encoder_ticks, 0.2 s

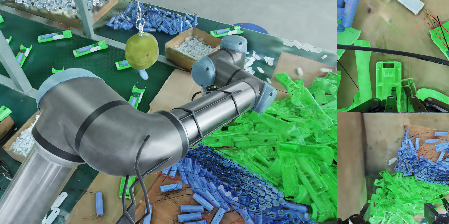R joints 46 -128 110 -94 -71 -42, 369 -288 417, 48 -2 -88, -2 100 -3, 87. L joints 71 -39 58 -100 -102 41, 746 58 22, -20 -14 -97, 83 50 -25, 15. Camera 160 -10 773, 57 28 -77, 45 -89 0
2567,594,3298,974,1237,1569,87,2855,1609,2703,907,893,2514,15

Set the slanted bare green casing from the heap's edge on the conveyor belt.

2567,594,3298,974,1237,1569,87,2854,1611,2702,912,895,2512,0
